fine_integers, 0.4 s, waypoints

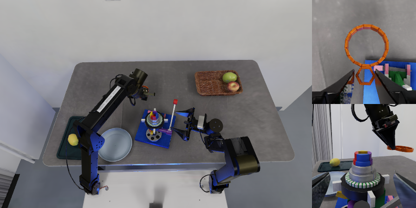R 275 -110 205, 28 96 8, 96 -28 0, 83. L 421 63 216, 44 -9 -89, -20 -98 1, 26. Camera -121 -34 986, 53 2 -85, -1 -100 -3
27514,-11032,20522,-13426,-10128,-14617,8319,42096,6333,21610,29922,-2931,7067,2590

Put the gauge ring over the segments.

27446,-11122,20388,-13366,-10218,-14580,8404,33526,4831,26104,29969,-2873,7375,2392
